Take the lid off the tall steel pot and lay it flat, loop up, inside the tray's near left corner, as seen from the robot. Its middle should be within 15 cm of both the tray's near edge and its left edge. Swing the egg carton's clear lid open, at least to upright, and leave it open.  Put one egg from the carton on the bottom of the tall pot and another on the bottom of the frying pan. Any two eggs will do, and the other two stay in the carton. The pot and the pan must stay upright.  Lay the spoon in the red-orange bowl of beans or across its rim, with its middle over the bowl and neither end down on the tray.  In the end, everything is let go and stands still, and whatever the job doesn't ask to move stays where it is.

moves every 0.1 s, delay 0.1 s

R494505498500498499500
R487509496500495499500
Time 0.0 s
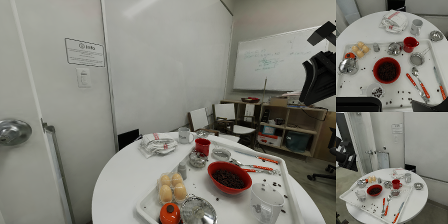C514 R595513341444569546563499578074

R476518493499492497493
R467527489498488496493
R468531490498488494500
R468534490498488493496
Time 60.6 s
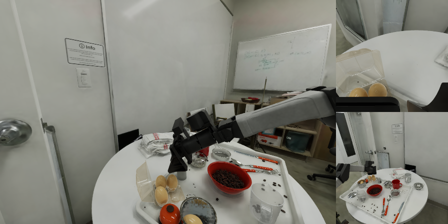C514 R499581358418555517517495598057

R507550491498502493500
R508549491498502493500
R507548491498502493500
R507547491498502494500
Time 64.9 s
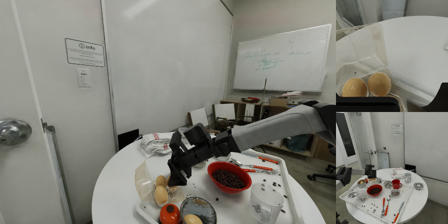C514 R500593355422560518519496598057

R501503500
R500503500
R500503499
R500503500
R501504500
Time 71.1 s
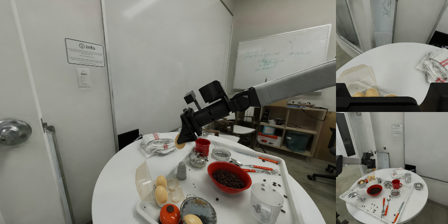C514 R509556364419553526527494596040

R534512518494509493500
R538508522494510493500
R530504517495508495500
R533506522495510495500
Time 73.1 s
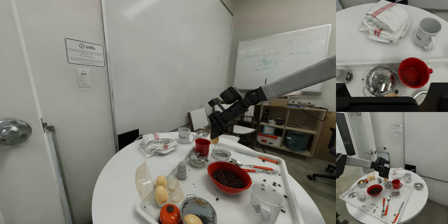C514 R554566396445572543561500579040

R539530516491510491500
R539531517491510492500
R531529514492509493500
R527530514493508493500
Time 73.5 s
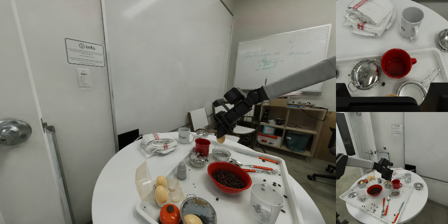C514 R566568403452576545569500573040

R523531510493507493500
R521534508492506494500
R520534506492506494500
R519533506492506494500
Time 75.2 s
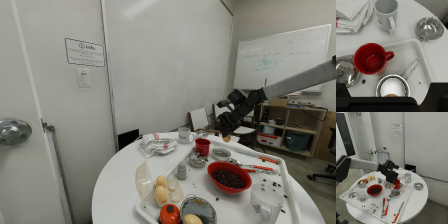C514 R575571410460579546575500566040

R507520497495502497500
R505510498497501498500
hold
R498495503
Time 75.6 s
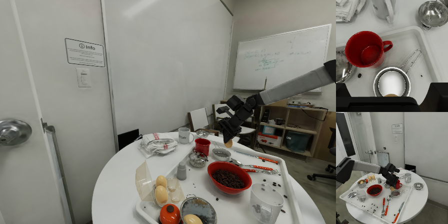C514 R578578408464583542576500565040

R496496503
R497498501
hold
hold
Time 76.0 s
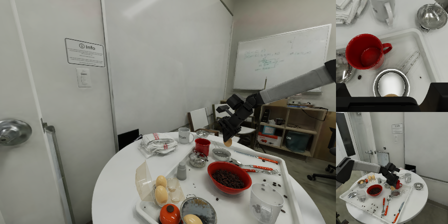C514 R578577409463583543576500564040

hold
R497507503
R494514506
R492523509
R492529509
R494526507
R495520506
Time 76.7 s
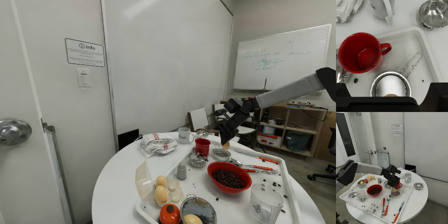C514 R576586411464584542576501564040

R495513506
R493508507503500502500
R493506508504500502500
R493504508504500502500
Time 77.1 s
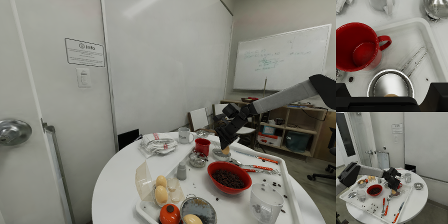C514 R576590411465585540576501564041

R494504507503501502500
R494506507503500502500
R495504507503500502500
R495505506503500502500
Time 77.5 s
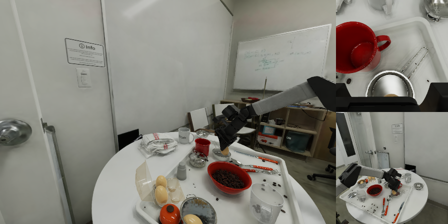C514 R576592411465584541577501564041

R495505505503500502500
R495504505503500502500
R496504505503500502500
R497504503
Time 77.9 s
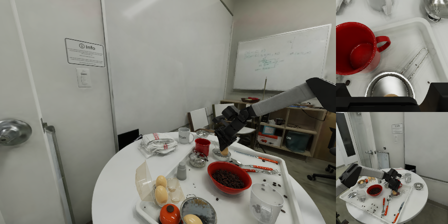C514 R576593412465584542577500564041

R497504502
R497505501
R498505500
R499506500
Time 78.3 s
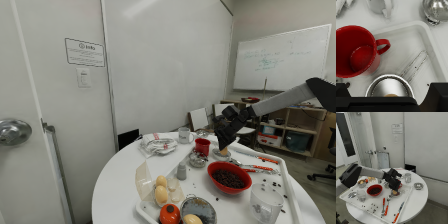C514 R575592413464582543577500564041

R501506499
R502506497
R502505496
R502504497
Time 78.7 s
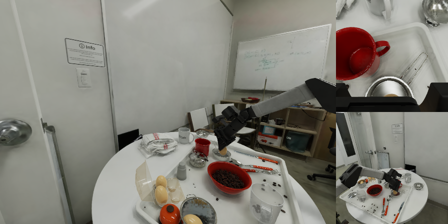C514 R575593414463582544577500564041

R501501499
hold
hold
R500500499499500500519
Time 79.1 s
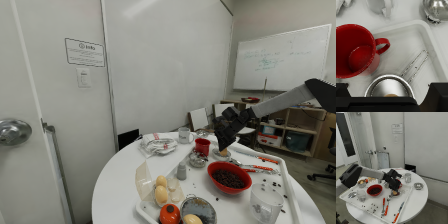C514 R575594413463582544577500564041

R500500500499500500519
R500500499499500500513
hold
R500498500
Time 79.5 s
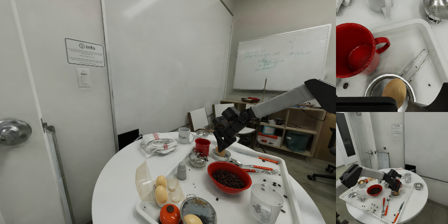C514 R575594413464582544577500564059

R500497500
R499497500
R497482503502500501500
R494467507504500503500
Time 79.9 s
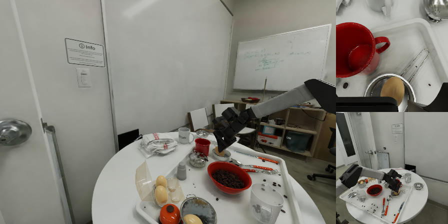C514 R575594413464583543577500564059

R494447510506500504500
R493426513508500505500
R492426513509500505500
R490430515510500506500
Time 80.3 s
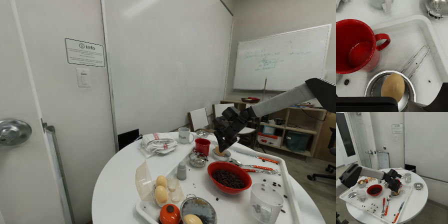C514 R576592412465584542577501564059

R494423513510499506500
R500417508508498505500
R501428505507498504495
R512437497506492501495
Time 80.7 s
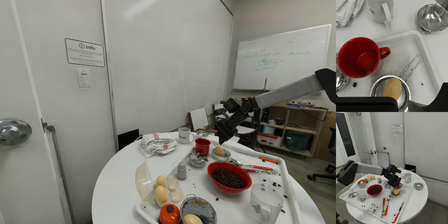C514 R575580413463581545577500564057

R524451490503488497500
R526465487501488496500
R531481483499486495495
R533491479498484494495
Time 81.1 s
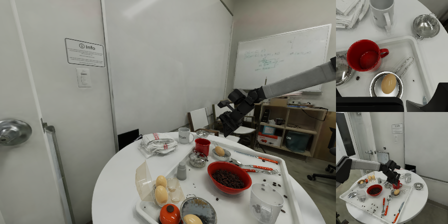C514 R580571412462581544573497568052

R534496474497482494500
R534493476498481494496
R534489478500480495495
R533485480501480496500
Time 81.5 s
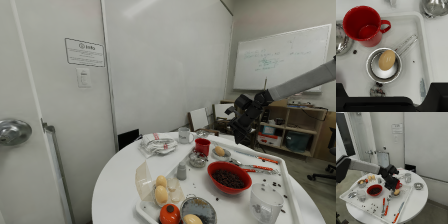C514 R592578403466588532564497577042

R532485480501480497496
R532487481500480497494
R531490481500480497500
R528493480499481497500
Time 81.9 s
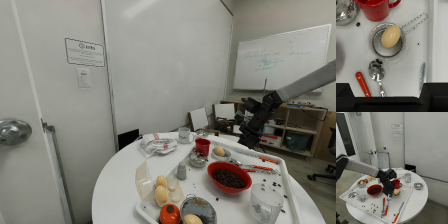C514 R606581396468592521550497587040

R524493482499483498495
R519491485500485499500
R514489489501487500500
R508484494502490502500
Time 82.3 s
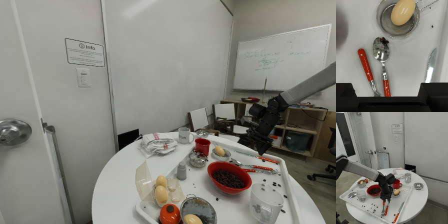C514 R613586390471595513540500591033

R505484496502492502500
R503484497502493503500
R504486496502494502500
R504488495501494502500
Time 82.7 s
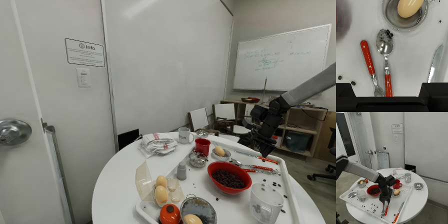C514 R615587388473596510535501594034

R505488495501495502500
R505489496501495502500
R505490495501495502500
R503489497501496503500
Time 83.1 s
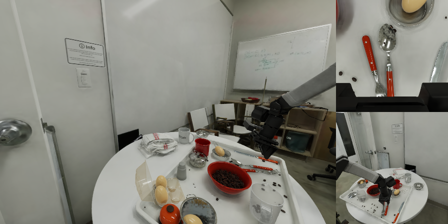C514 R617588387473596508533501594034

R501488498501496503500
R500487499502497503500
R499486499502497503500
R499487500502497504500
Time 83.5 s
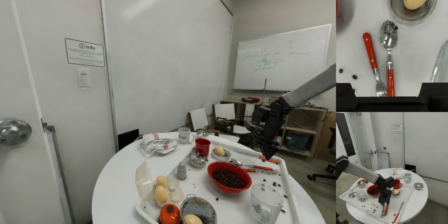C514 R618588386474596507533502595034

R499487500502497503500
R499486501502498503500
R498486503503498503500
R497490503503499502500
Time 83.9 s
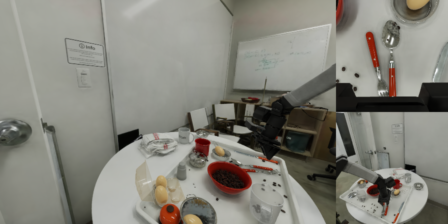C514 R618586386472596507531502595034

R499496501
R500503500
R500504499
R500504500
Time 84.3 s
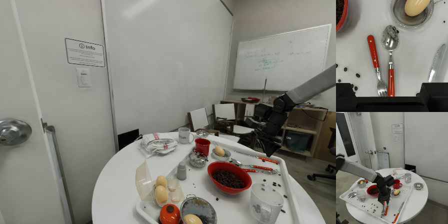C514 R617584386471595508530501595034

R500503501
R499503501
R499502502
R499502502
R499502502
R499502501
R500502501
R500502501
R500502500
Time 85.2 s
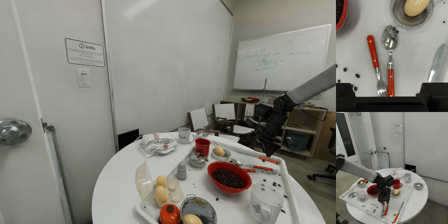C514 R617584387470595509530501595034

R500502499
R500502499
R500502500
R497508501
R492513502
R485524504499500500500
R480531506
R479523507
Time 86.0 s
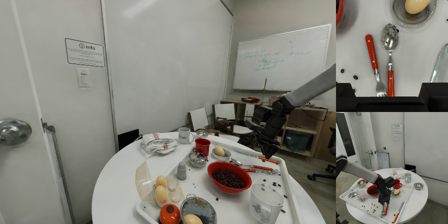C514 R617589386471595507530502595034

R479518509
R482513511503500501500
R484512513503500501500
R487513510
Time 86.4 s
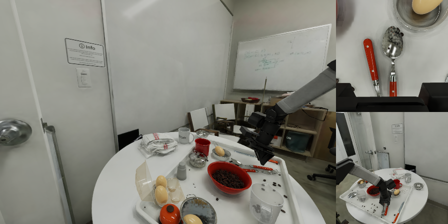C514 R612597387471595507529502596034

R489513506
R490512505
R491510506
R491508506
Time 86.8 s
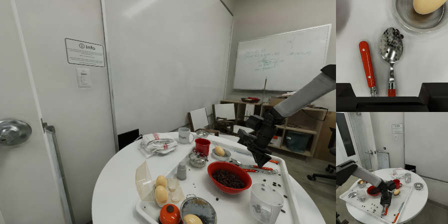C514 R611600388471595506529503596034

R492507506
R492507506
R493508505
R493506505
